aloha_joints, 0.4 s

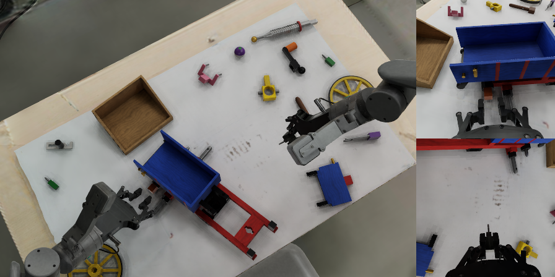R joints 58 80 -90 -107 11 1 37, 364 -247 99, 25 45 -86, 93 15 35, 11. L joints -18 34 36 -71 -20 5 -54, 428 90 39, 24 -83 -50, -93 -34 12, 21. Camera 189 64 1038, 27 -16 -95, -51 -86 0
[-0.318, 0.587, 0.632, -1.248, -0.349, 0.094, -0.937, 0.30, 1.010, 1.390, -1.566, -1.873, 0.193, 0.021, 0.647, 0.16]

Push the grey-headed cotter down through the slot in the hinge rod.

[-0.318, 0.587, 0.632, -1.248, -0.349, 0.094, -0.937, 0.30, 0.970, 1.386, -1.524, -1.861, -0.461, -0.426, 0.517, 0.00]
